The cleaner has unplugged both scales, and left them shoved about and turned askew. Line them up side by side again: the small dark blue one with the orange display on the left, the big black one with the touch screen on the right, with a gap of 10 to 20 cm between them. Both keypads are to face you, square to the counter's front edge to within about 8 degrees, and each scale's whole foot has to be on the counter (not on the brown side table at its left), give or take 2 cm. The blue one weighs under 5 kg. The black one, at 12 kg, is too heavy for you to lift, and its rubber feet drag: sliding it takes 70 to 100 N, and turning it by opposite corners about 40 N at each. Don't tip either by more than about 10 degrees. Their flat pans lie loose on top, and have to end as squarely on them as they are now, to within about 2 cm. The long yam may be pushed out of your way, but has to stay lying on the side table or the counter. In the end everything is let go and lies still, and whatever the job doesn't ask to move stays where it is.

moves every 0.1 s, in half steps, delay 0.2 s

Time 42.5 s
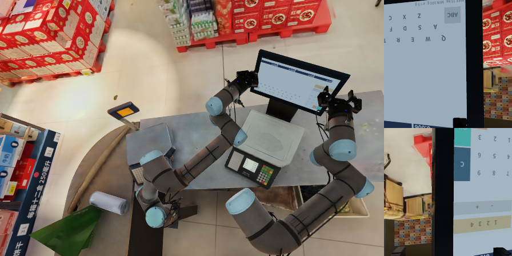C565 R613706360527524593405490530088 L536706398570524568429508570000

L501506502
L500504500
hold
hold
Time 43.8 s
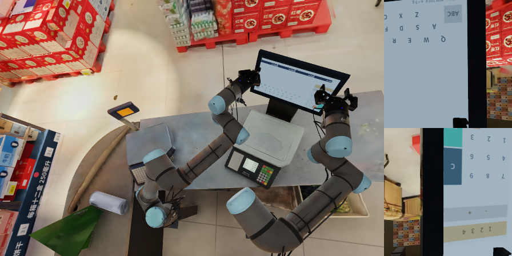C565 R611708364527524593405490530088 L539708400569524568429508570000

R494506521 L502504524
R497504515 L500504521
R499502514 L496502519
R499502511 L494502518
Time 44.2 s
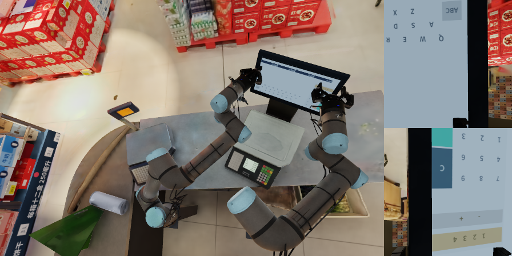C565 R610710368527524593405490530088 L541709403569524569428508569000

R501502510 L494502518
R502502509500498500500 L494500515
R502500509 L494500515
R502500509 L494500515
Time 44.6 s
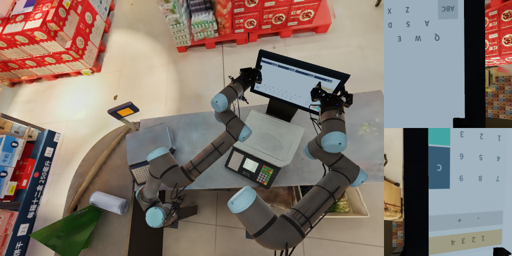C565 R609710369527524593405490530088 L541710405568524569428508569000

R502498509 L493502516
R503500510 L493504516498498501500
R505500509 L493504516
R505500509 L494504515
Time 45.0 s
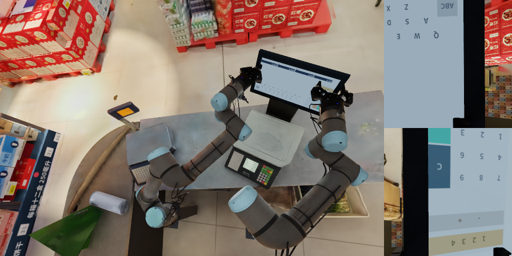C565 R610710370526524593405490529088 L541709405569523569428508569000

R505500509498498501500 L494504515
R505500509 L494504515
R505502509 L494504515498496501500
R505502509 L494504515
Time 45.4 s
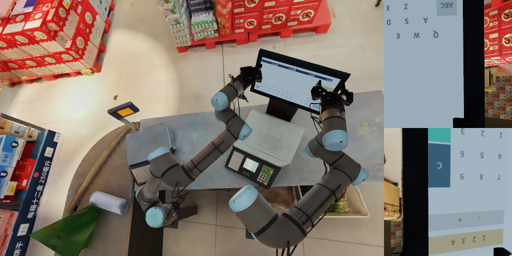C565 R610710371526524594405490529088 L541709406568524569428508569000

R505502509 L494504515
R505502509 L494504515
R505502509498498501500 L496504514
R505502509 L496504514
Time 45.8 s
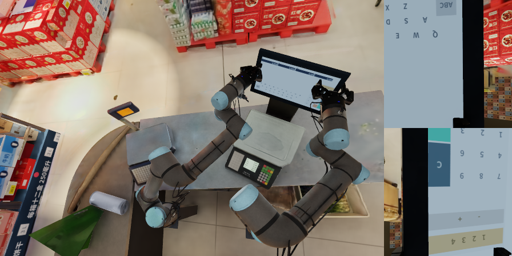C565 R610710372525524594405490528088 L541709406568524569428508569000

R505502509 L496504514498498501500
R505502509 L496504514
R505502509 L496504514
R505502509497498500500 L496504514497498503500
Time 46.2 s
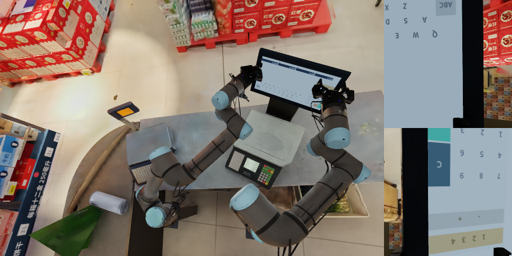C565 R611710372525525594405489528088 L541709407568524569427508568000

R505502509 L496504514
R505502509 L496504514
R503502510 L496504514
R503502510 L494506515
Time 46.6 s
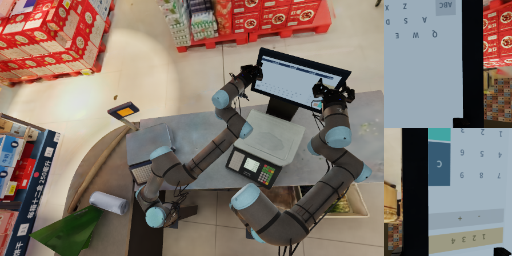C565 R611709373524525594404489528088 L542709408568525569427508568000

R503502510 L493504514
R504502507498498501500 L493506514
R505504509 L494504515
R505504509 L494504515498496501500
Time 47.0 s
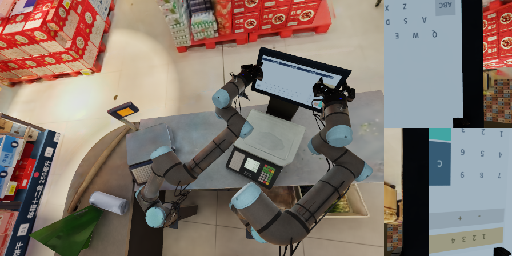C565 R612709374524526594404490527088 L542709408567526569427508568000

R504504507 L494504515
R504504507 L493506514
R504502507 L493506514
R502502506 L495506512
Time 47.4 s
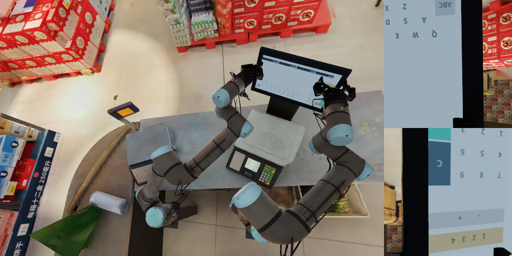C565 R612709375523526594404489527088 L542709409567526569427508568000

R504502507 L495506512
R504504507498498501500 L496506514
R504504507 L495506512
R502504506 L496506511
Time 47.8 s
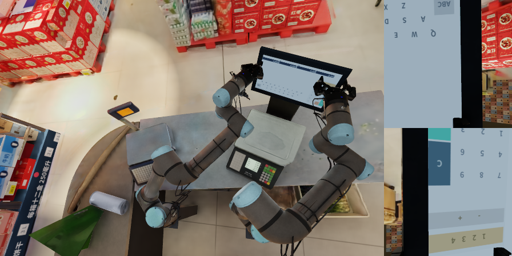C565 R613709375523526594404489527088 L542709409567526569427508567000

R503504503 L495506510
R501504502 L495506510
L495506510
L495506510
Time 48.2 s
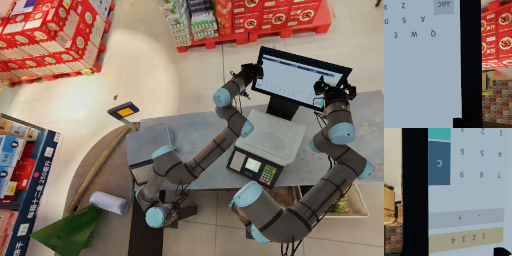C565 R613709376523527594404489526088 L542709409567526570427508567000

L495506510
L493508511
L493508511
L493508511
L493508511
L493508511
L493508511
L493508511
L493508511
R500502506 L492508512
R499500508 L489508515497498500500
R498498513499498498500 L489510518
R497496515 L487510519
R496496517497496500500 L487510519497496500500
R496498519 L487510519
R498498520497494500500 L487510516497496500500
R502500521497492500500 L489510515497494500500
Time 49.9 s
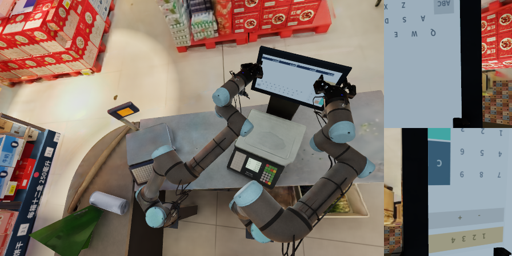C565 R613709377522527594404489526088 L542709410567526569427509567000

R505500525499490498500 L489510512494494500500
R506502526499490498500 L491510511494492500500
R508502528499488498500 L491510508497492500500
R509504526500488500500 L491508505497490500500
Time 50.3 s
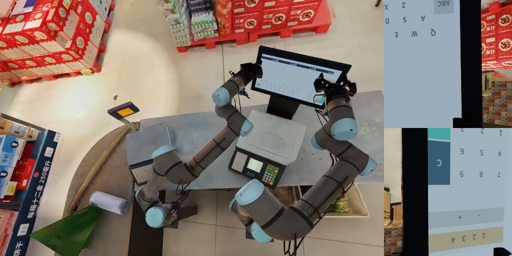C565 R613709380520528594403490523088 L541709411566526570426511566000

R512504527498486501500 L491506502497490500500
R512504527498486501500 L492504499497490500500
R512504527498486501500 L492504499497490500500
R509504526500486500500 L490504498499490498500
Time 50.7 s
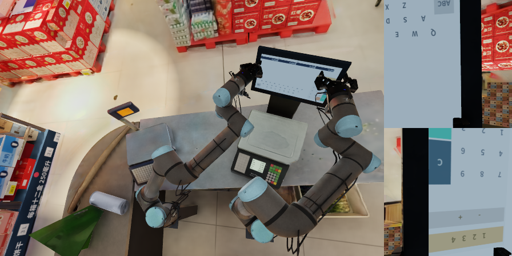C565 R614708383515528595402490518088 L541709411564527572424512564000

R509504526500486500500 L490504498499490498500
R509504526500484500500 L490504498499490498500
R508504528500484500500 L489506496499488498500
R507504530500484500500 L489506496499488498500
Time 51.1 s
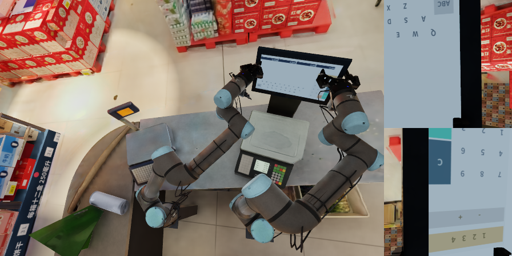C565 R615708386510528595401490513088 L541709410563527573423513562000

R507504536500480500500 L488506495497486497500
R507504536500480500500 L488506495497488497500
R506506532500482500500 L489506496499488498500
R505504530498484501500 L490506495499490498500
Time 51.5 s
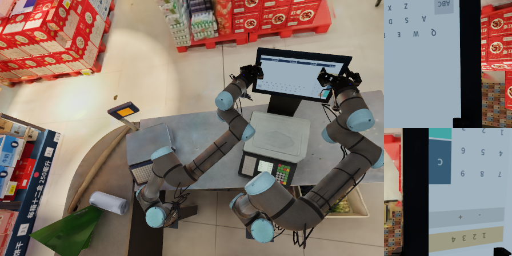C565 R616708388505528596401490508088 L540709408561527575421514559000

R505502530498484501500 L490506495499490498500
R505502530498486501500 L492506496499490498500
R505500530498486501500 L492506496499490498500
R505500530500486500500 L492508496499490498500
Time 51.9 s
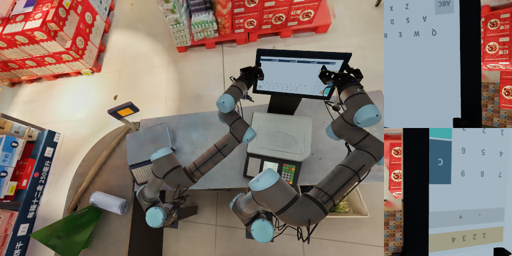C565 R617708392498528596400490501088 L540709407559526577419515557000

R503500529500484500500 L489508493500488497500
R502500527502484499500 L489508491500488497500
R502502533502482499500 L491506492500488497500
R502502530503482500500 L492504491500488497500
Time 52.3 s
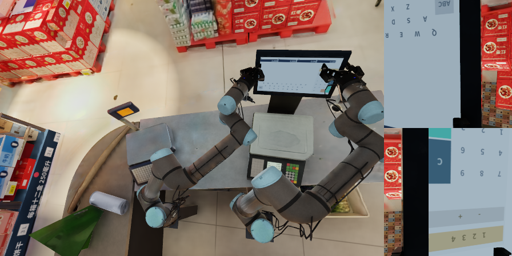C565 R617708394494529596401490497088 L540709406557526578418516554000

R501502526503484500500 L492504491500490497500
R499504524501484502500 L492502491500490500500
R499502524501484502500 L494502492500490500500
R498502523500484500500 L492502491500490500500
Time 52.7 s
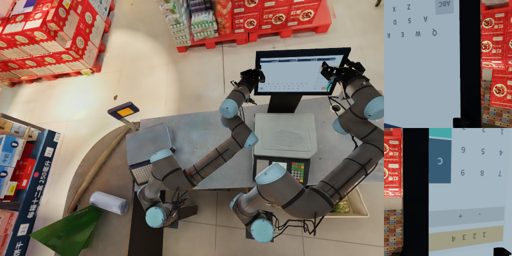C565 R618708398487528595401490490088 L540709404554524580416517551000

R498500523500484500500 L492502491502490499500
R497500524502484499500 L492504491500490497500
R497498521503486500500 L492504488502490499500
R497498518503486500500 L492504488502490499500
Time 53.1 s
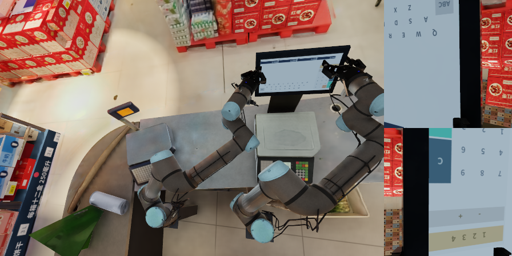C565 R618708400482528594402490484088 L540708402552524582415518549000

R498500513503490500500 L492504491502492499500
R498500507503492500500 L495504491502494499500
R500502503503492500500 L498504491
R498502501503494500500 L496504493503494500500
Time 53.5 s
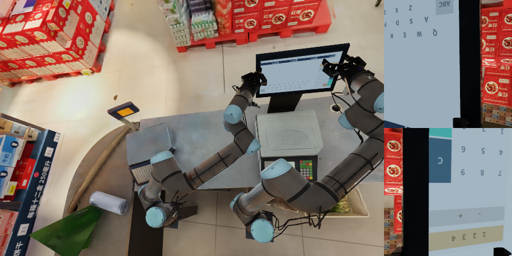C565 R618708402477527594403490479088 L540708400550523584413518547000

R500502500503494500500 L495506491503494500500
R499502498 L496506493503494500500
R500502497 L496506495
R502504496 L497504497
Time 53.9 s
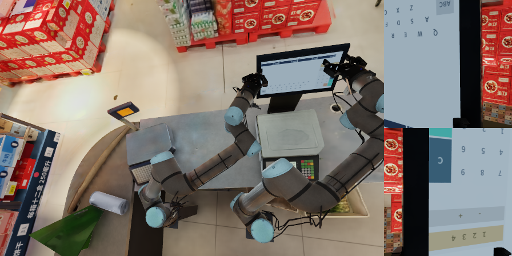C565 R618708402475526593403490477088 L540708398549522584413518546000

R502504493 L497502497
R502504493503498500500 L499502498
R502506493 L497500500503498503500
R500504494 L496500501
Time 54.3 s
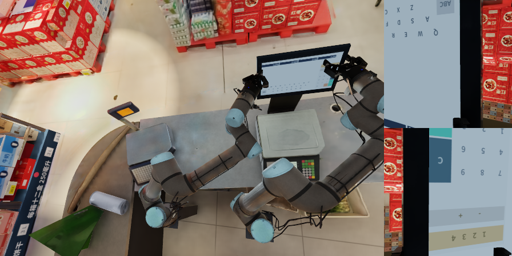C565 R619709402474525593403490476088 L541708397549521585413518546000

R500502494 L496500501
R500500494 L496500501
R499498496501500502500 L494500500
R500498494 L494502500
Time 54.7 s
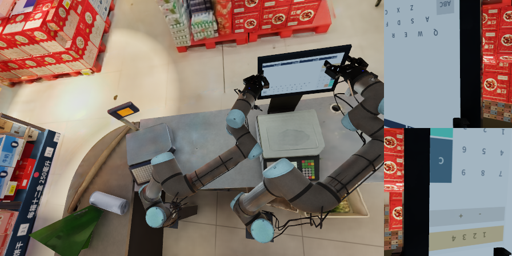C565 R619709401474525593404491475088 L541708396549521585413517546000

R500498494 L496502498
R502498493 L496502498
R502498493501500502500 L497502497501498502500
R502500493 L497502497
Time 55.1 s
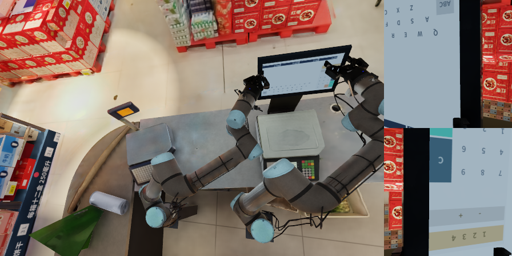C565 R619709400474524593404490475088 L541708395548521585413517546000

R501500492 L496502495
R501502492 L495504497
R500502494 L496504498
R502502496 L496504501
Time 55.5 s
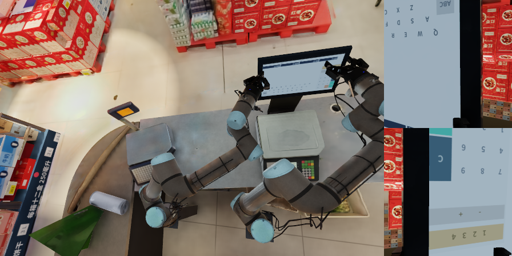C565 R620709399473523593404490475088 L541708394548520585412517545000

L495504504
L495502504
R500500500 L500500500
hold
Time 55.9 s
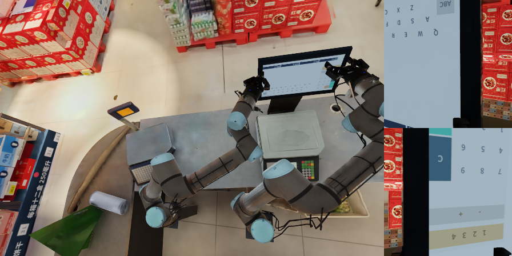C565 R620709399473523594404490475088 L541708394548520585412517545000

R500500497 L499500498
L500498497
R500500494 L499498496
R499500493 L498496494
R499500493 L496496495
R501500492 L495494494
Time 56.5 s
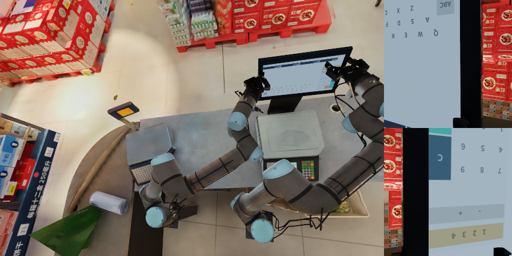C565 R620708399473523594404490475088 L542708393548521585412516545000

R502498493 L496494495
R503496495 L496492495
R503494497 L497492497
R503494497 L497492497
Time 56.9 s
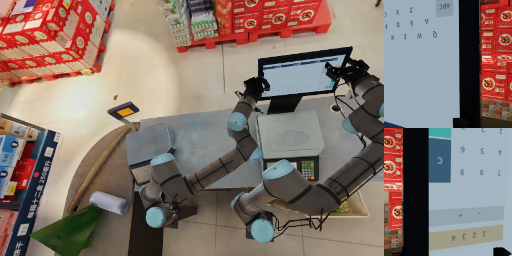C565 R620709398473524593404489475088 L541709393547521585412516545000

R503494497 L497492497
R503496497 L497494497
R502496499 L499494498
L499496498
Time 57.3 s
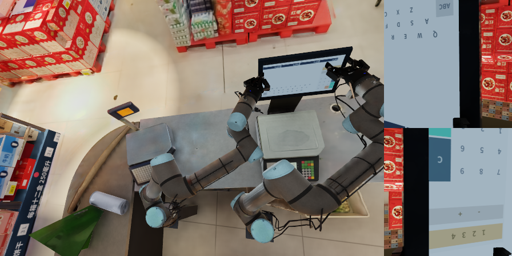C565 R620709398473524593404489475088 L541708393547521586412516545000

hold
hold
hold
hold
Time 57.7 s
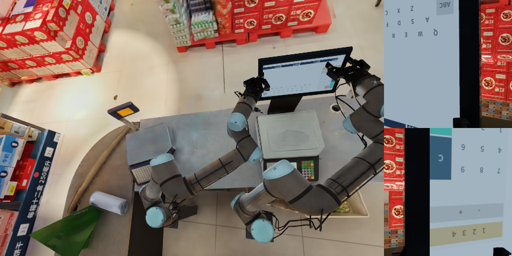C565 R620708398473523594404490475088 L541708393547521586412516545000

hold
R505500496 L486494480500502500540
R508498491 L470490462500502500540
R514496483 L424504460497498500540
R517492477 L381520462496496501540
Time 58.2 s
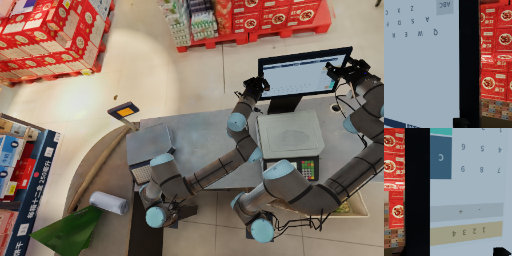C565 R620708398473523594404490475088 L541708392548521586412516545000

R522488471 L338540470494492502540
R525488468 L305556477493490504540
R527488464 L280566485490486503540
R529488463 L269570484488484505540
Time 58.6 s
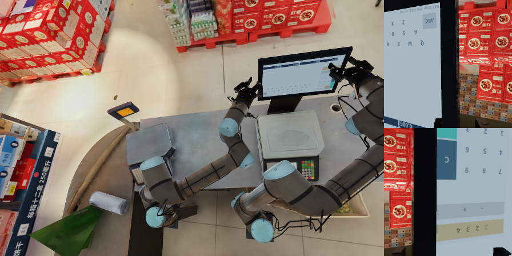C565 R622707395473523594404490475088 L529709387547522586412516544039

R526490460 L263574483487484506540
R523492457 L260574483487482506531
R521494453 L260574483485480507517
R518496450 L260576483484480506508
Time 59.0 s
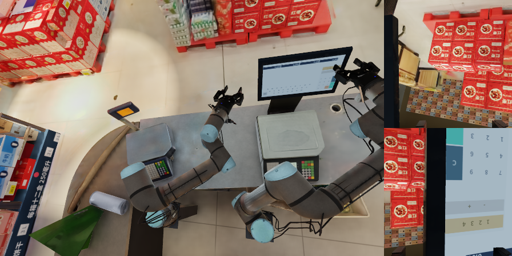C565 R626706391473523594404490475088 L503717385541527587409517538075

R517496452 L260576483482478507505
R517496452 L262576482482478507500
R517496452 L262576482481478508500
R517498452 L262576482481478508500
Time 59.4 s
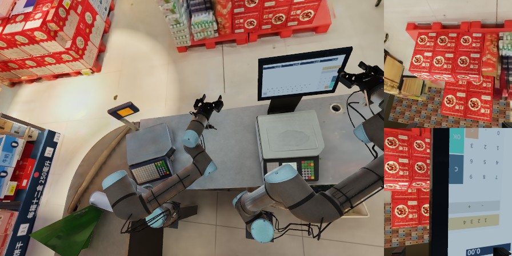C565 R628705385473523594404490475088 L475725382533533588406516529087

R515498450 L262576482481476508500
R515498450 L260576480481476508500
R515498450 L260576480481476508500
R515498450 L260576480481476508500
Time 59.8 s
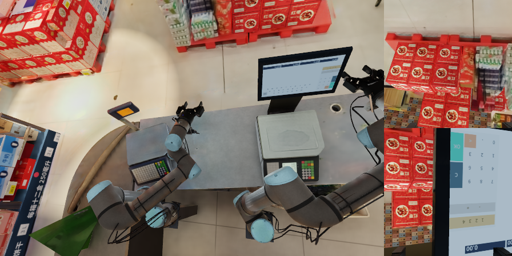C565 R630705380473523594404490475088 L447734380524541588403515520087

R515498450 L262576479479476510500
R517496452 L262576479479476510500
R517496452 L262576479479476510500
R517496452 L262576479481476508500
